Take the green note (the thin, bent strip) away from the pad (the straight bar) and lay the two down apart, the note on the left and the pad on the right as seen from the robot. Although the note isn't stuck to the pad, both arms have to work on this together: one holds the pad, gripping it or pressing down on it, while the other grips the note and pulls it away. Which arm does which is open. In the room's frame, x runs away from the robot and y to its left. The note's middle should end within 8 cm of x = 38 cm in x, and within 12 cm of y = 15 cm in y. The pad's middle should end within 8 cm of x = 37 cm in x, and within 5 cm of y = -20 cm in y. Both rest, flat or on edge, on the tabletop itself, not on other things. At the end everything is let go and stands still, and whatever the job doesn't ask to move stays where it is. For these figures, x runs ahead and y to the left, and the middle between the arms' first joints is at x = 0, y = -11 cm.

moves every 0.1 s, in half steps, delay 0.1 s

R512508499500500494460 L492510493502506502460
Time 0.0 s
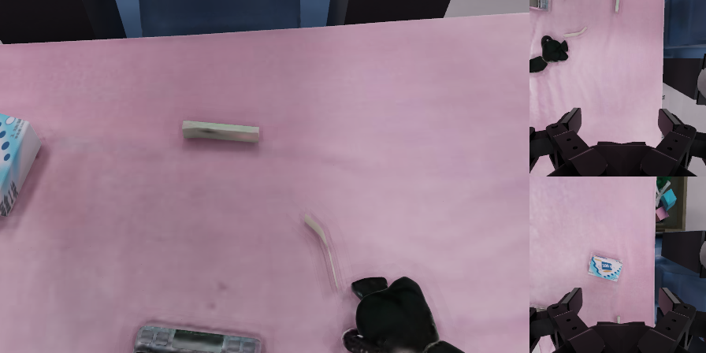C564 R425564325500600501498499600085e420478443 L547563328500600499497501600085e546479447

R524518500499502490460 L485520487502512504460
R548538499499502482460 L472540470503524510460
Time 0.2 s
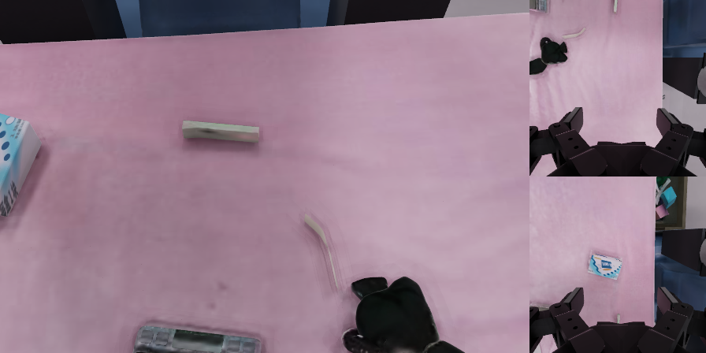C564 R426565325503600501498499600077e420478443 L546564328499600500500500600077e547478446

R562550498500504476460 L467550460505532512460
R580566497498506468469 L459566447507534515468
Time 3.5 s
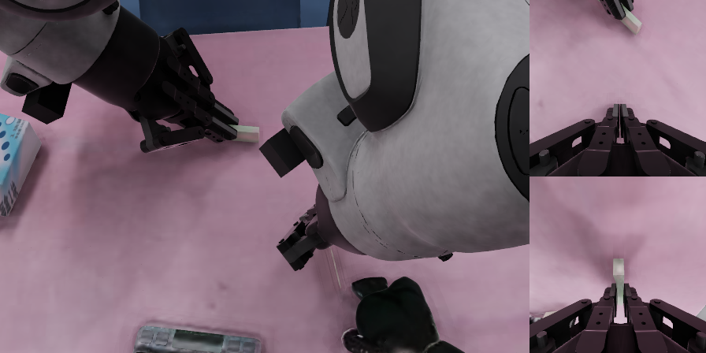C564 R491631325564577495509500600007e445480377 L512632300478594526576500565002e535486364

L503484516
L506480528
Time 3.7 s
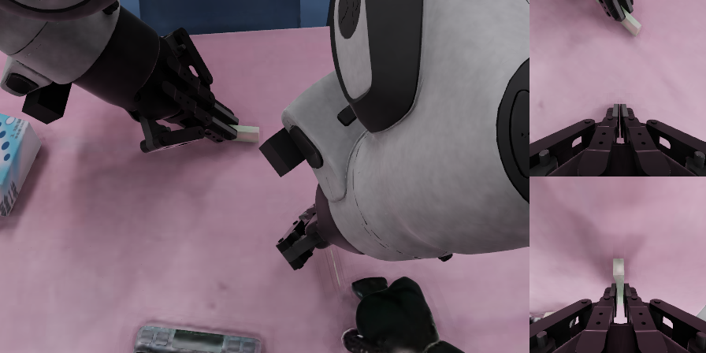C564 R491631325564577495509500600007e445480377 L512631301478594526576500565002e535486364

L522478536
L532482528
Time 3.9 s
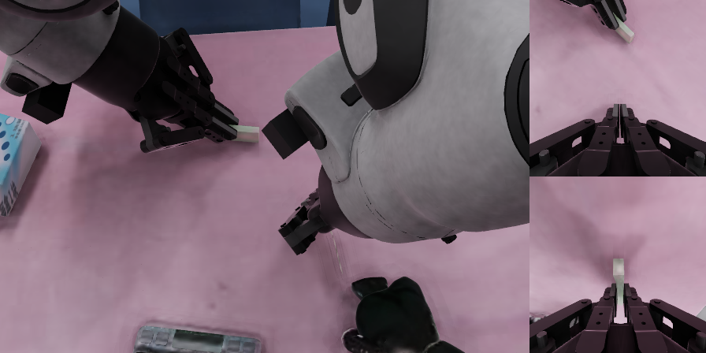C564 R491631325564577495509500600007e445480377 L513629305477594526576500565002e536483368

L535488520
L525490518
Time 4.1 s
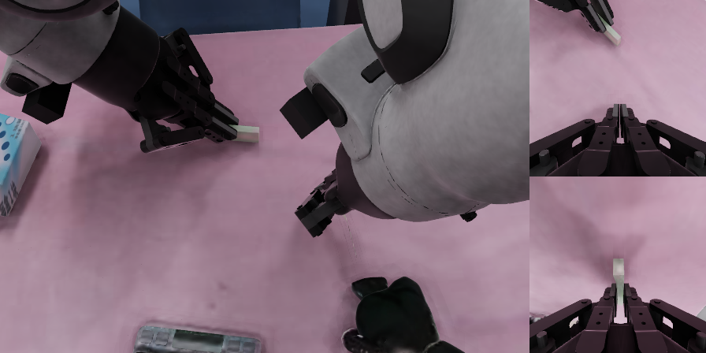C564 R491631325564577495509500600007e445480377 L516628306478594526576500565002e537482370

L509494511
R500486500 L513480511
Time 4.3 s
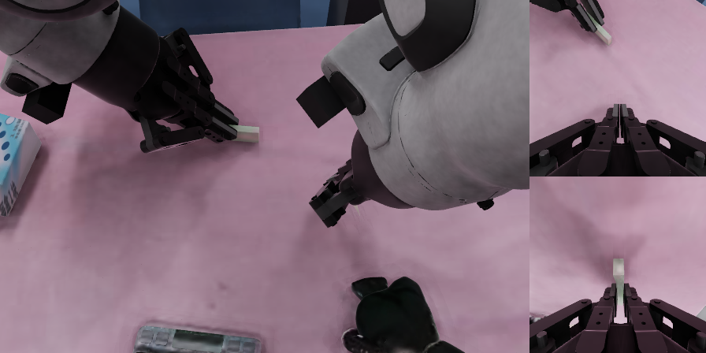C564 R491631325564577495509500600007e445480377 L518627308478594526576500565002e538481371

R500472500 L521466513
R500474500 L517470513
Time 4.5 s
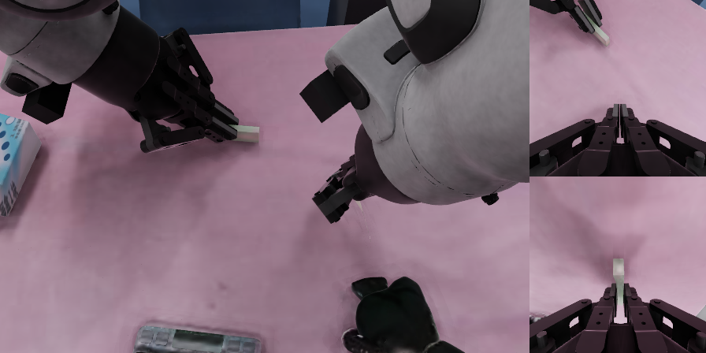C564 R491630324564577495508500600007e443480378 L520624309478594526576500565002e539480374

R498486502 L506488506
R498502504 L496506502
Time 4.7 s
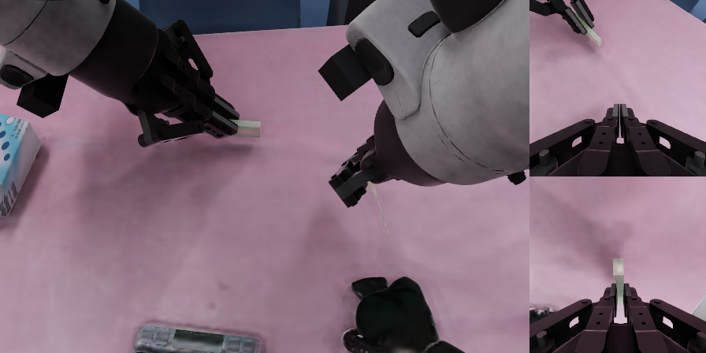C564 R491628324564576495509500600007e442479379 L521622309477594526576500565002e540478376

L498504500
R502496498
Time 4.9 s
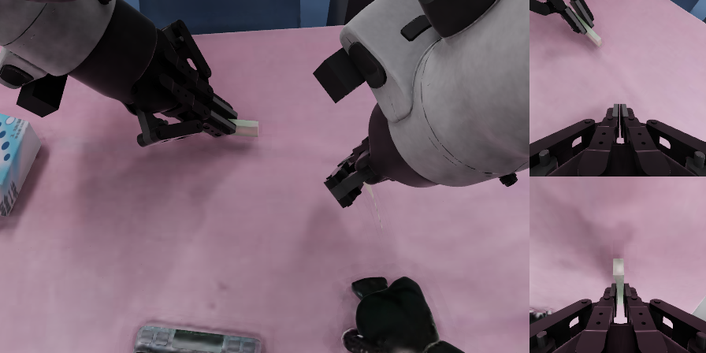C564 R491628325564577495509499600007e443479379 L520623310478594526576500565002e540479375

R500496500
hold
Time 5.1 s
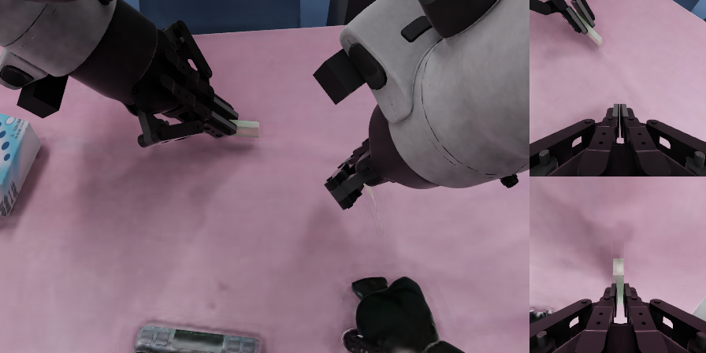C564 R491628325564577495509500600007e443479379 L521623309478594526576500565002e540479375

hold
hold
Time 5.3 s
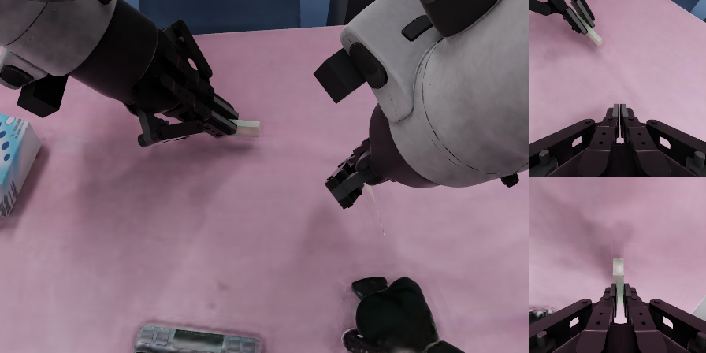C564 R491628325564577495508500600007e442479379 L521623309478594526576500565002e540479375

hold
hold
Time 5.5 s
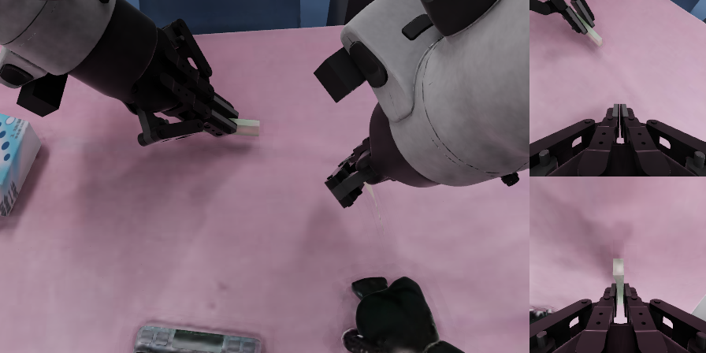C564 R491628325564577495509500600007e442479379 L521623310478594526576500565002e540479376

R486494493 L517498509
R473488488 L535498518
R451482479 L562498532
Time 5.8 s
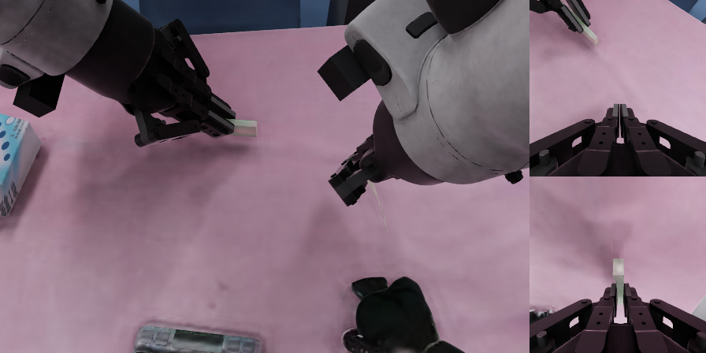C564 R488627323564577495509500600007e441478380 L524622311478594526576500565002e541478377

R440480474 L574498539
R432490471 L579506543
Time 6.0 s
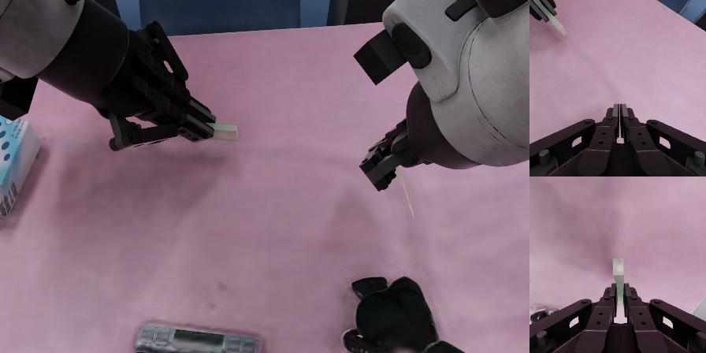C564 R482625321564577494509500600007e437477380 L532622315478594527576500565002e543477379

R432498469 L579514541
R445516478 L562528534
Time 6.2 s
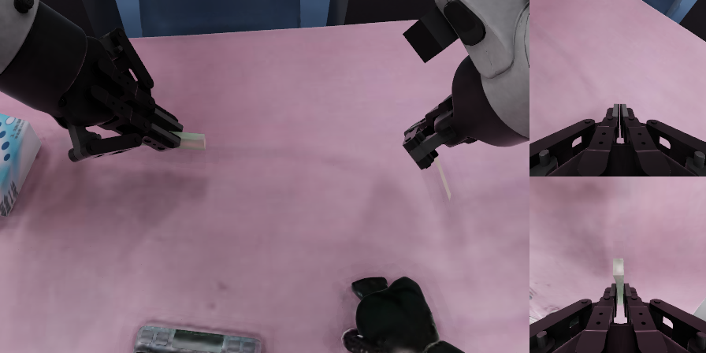C564 R474624317564577494509500600007e435477379 L540623320477594527576500565002e546476381

R459526481 L548536525
R479532489 L523536512
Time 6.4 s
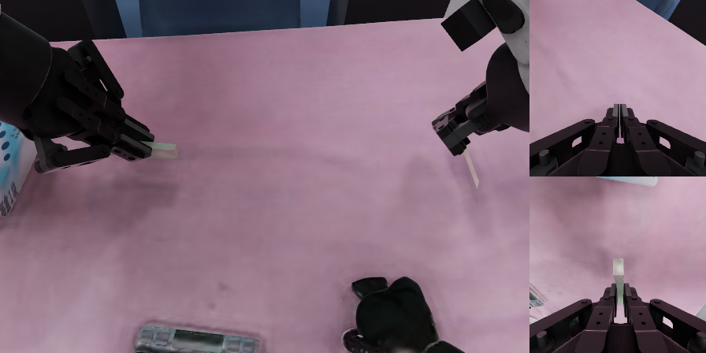C564 R470627316564577495509499600007e435478376 L545626323478594526576500565002e547476380

R491528491 L512536503
R498518494 L502524496
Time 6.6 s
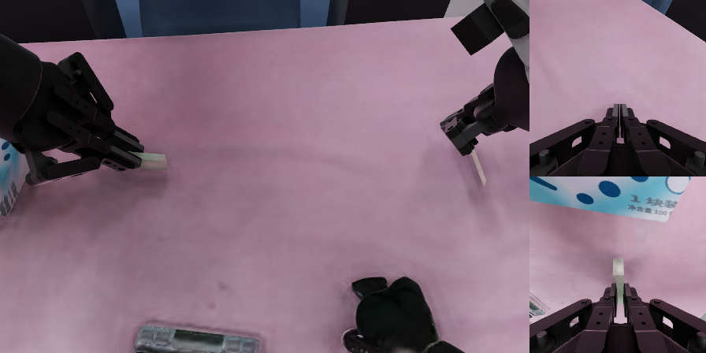C564 R468630315564577495509499600007e436480374 L547630324478594527576500565002e547477378

R500516496 L500518496
R502508498 L498508496
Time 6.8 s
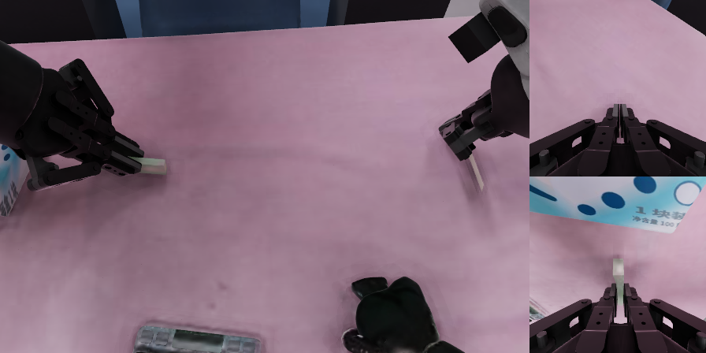C564 R468631315564577495509499600007e437480372 L547631324478594527576500565002e547478376

R502504498 L498504496
L500502496
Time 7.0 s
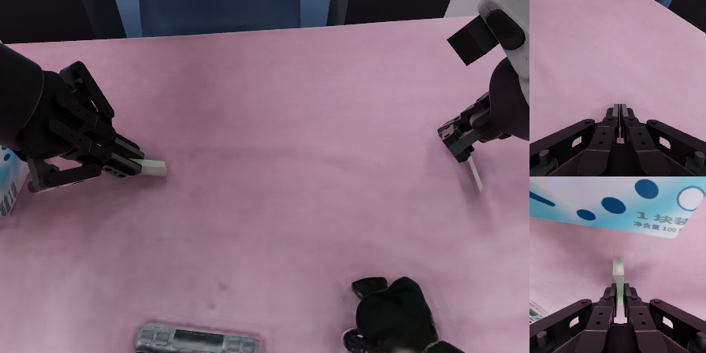C564 R468631315564577495509499600007e437481372 L547632324478594526576500565002e547478376

L500502496
hold
L498502498
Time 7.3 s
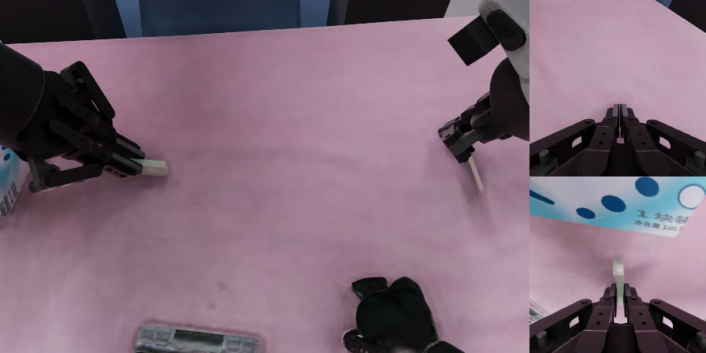C564 R468631315564577495509499600007e437481372 L547632324478594526576500565002e547478376

hold
hold
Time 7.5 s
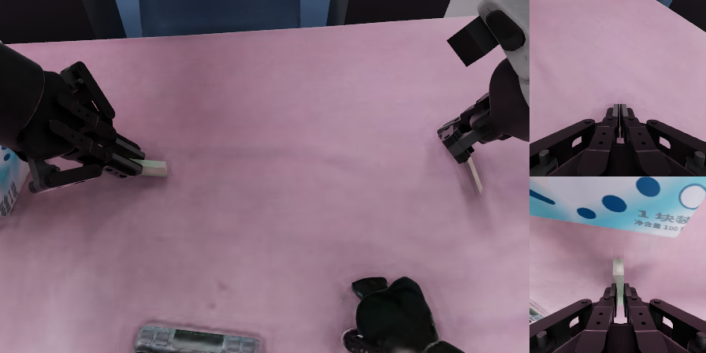C564 R468631315564577495509500600007e437481372 L547632324478594526576500565002e547478376

hold
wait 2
R500502500500500500523 L500500500500500500528
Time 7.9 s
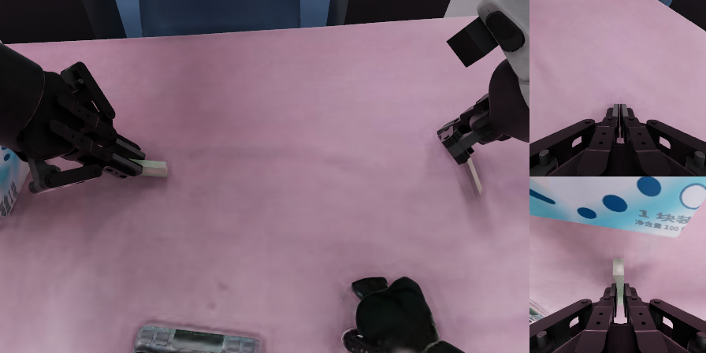C564 R468631315564577495509500600007e437481372 L547632324478594526576500565002e547478376

R500502500500500500523 L500500500500500500528
R500496500500500500538 L500496500500500500540
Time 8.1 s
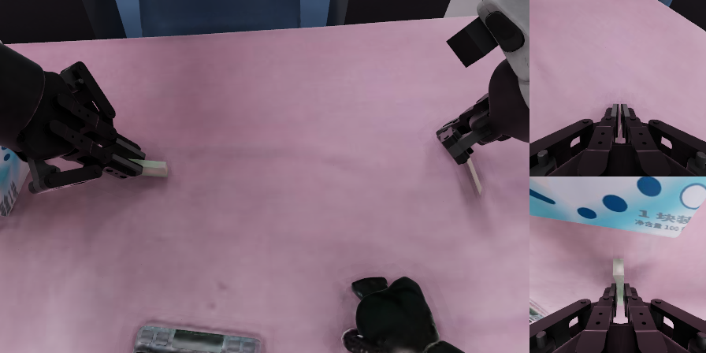C564 R468632315564577495509499600017e437481371 L547632324478594526576500565015e547478376

R500488500500500500530 L500490500500500500532
R490448501500500500540 L504452496500500500540
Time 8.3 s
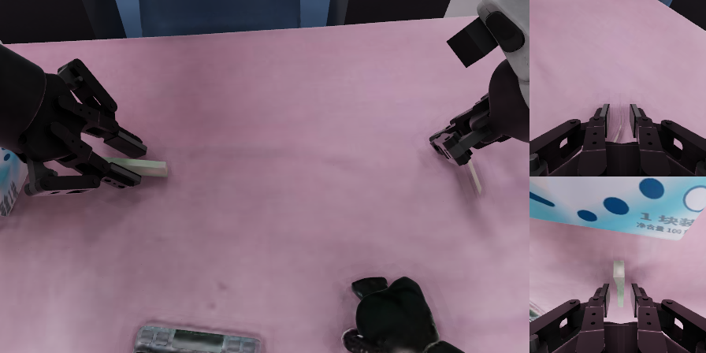C564 R469631314564576495509500600033e437480372 L547632323478594526576500565033e547478377

R480416505500500500540 L506416494500500500540
R476404504500500500540 L510406495500500500540
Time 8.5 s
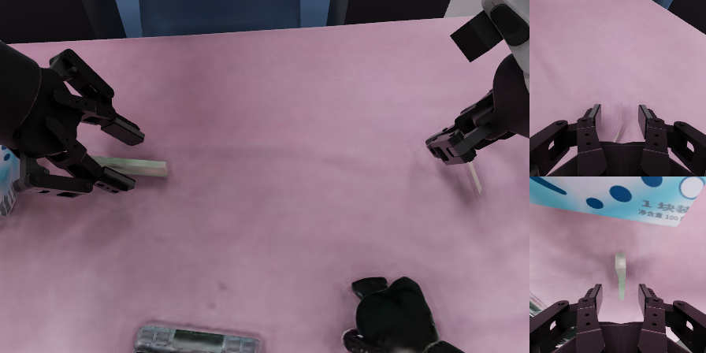C564 R468626314564577495508500600045e434478376 L547627323478594526576500565047e547477380

R477424509500500500535 L508426499502500500533
R487470509502500502527 L504470500502500498524
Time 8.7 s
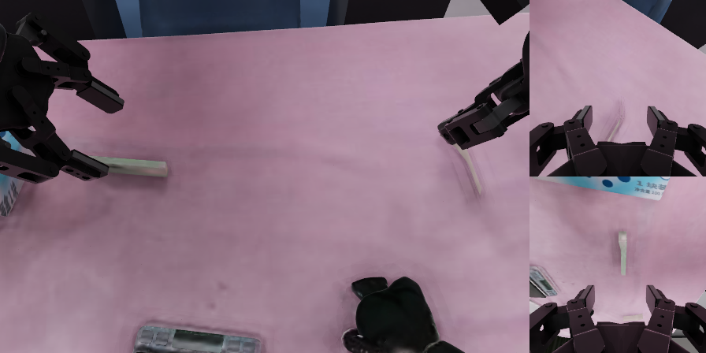C564 R465616314564576494509501600062e427474385 L548617322477594525576501565066e548474388

R496492506502500500519 L502490500500500498514
R500502506502500500510 L500502504500500498505
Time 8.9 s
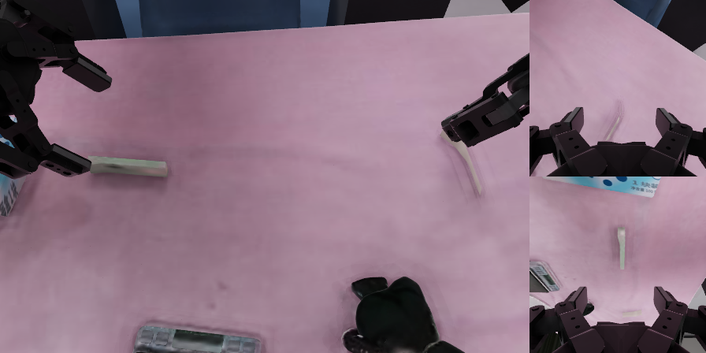C564 R464614315564576494509500600078e425473388 L548614321477594526576501565083e549473390

R500500502 L500500504
hold
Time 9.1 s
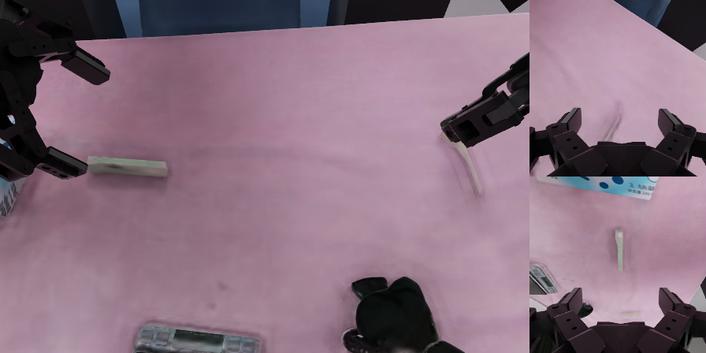C564 R464614315564577495509500600085e425473388 L548615322478594526576500565085e549473390

hold
hold
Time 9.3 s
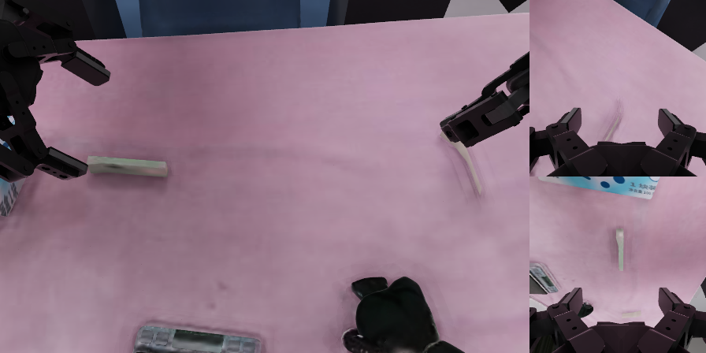C564 R464614315564577495509500600084e425473388 L548615322478594526576500565085e549473390

hold
hold
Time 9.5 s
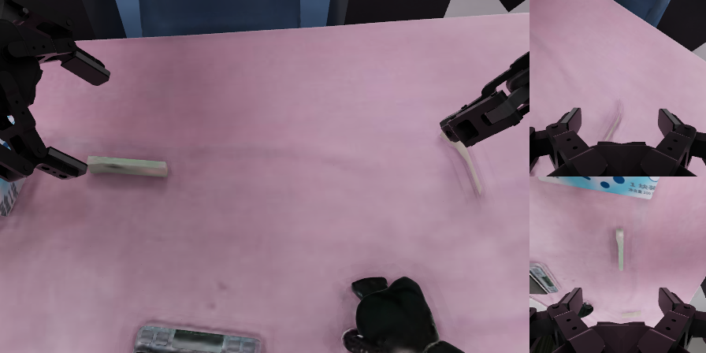C564 R464614315564577495509500600084e425473388 L548615322478594526576500565085e549473391

hold
hold
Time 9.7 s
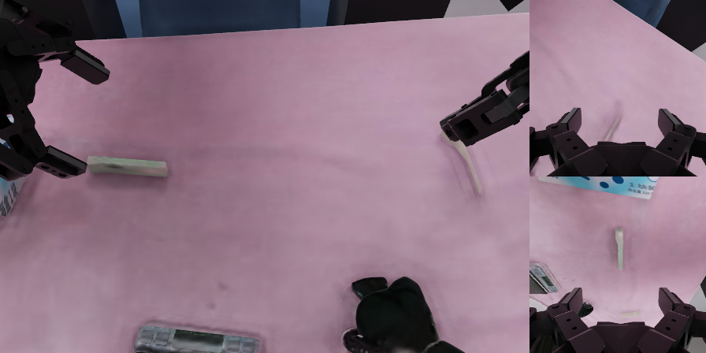C564 R464614315564577495509500600084e425473388 L548615322478594526576500565085e549473391

hold
hold
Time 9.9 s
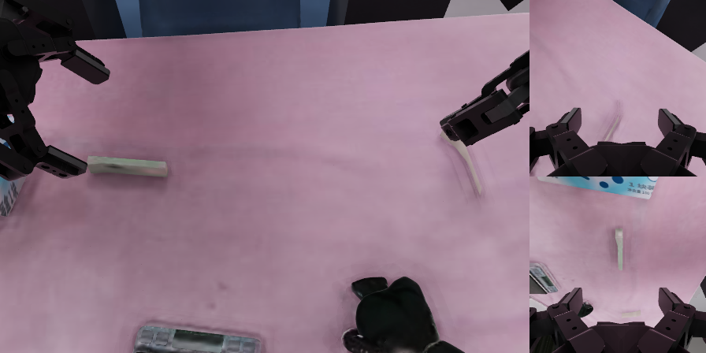C564 R464614315564577495509500600084e425473388 L548615322478594526576500565085e549473391

hold
hold
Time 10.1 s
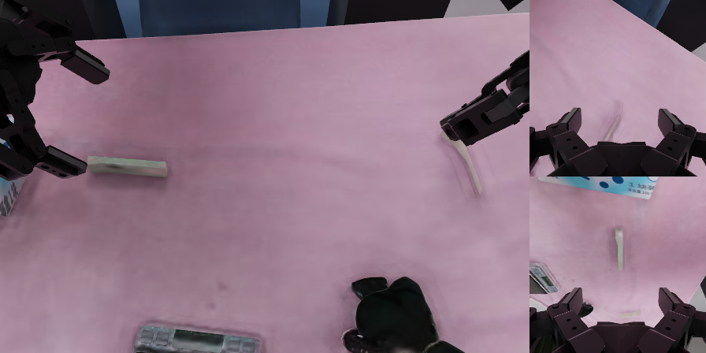C564 R464614315564577495509500600084e425473388 L548615322478594526576500565085e549473391

hold
hold
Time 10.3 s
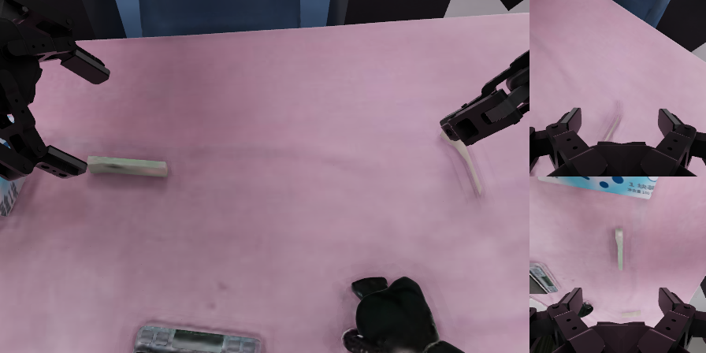C564 R464614315564577495509500600084e425473388 L548615322478594526576500565085e549473391

hold
hold
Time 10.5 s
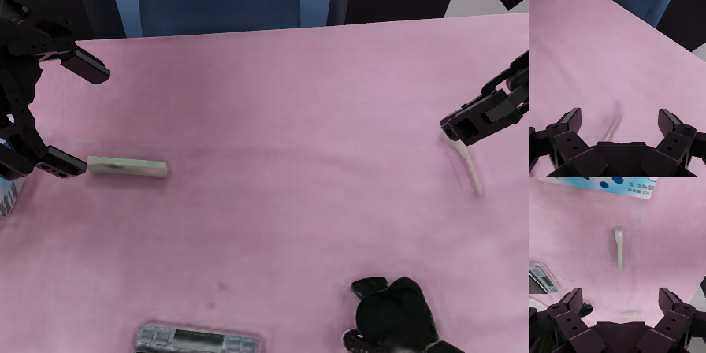C564 R464614315564577495509500600084e425473388 L548615322478594526576500565085e549473391

hold
hold
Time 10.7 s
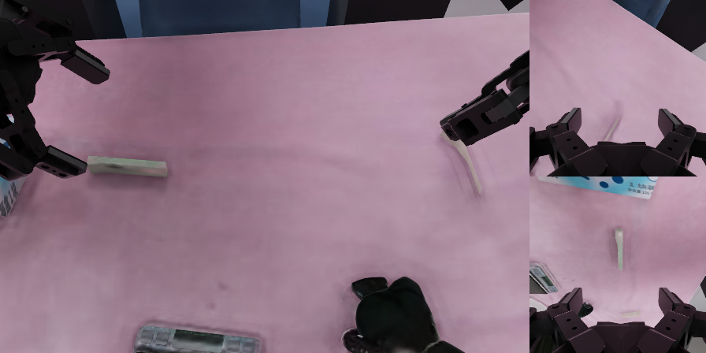C564 R464614315564576495509500600084e425473388 L548615322478594526576500565085e549473391

done
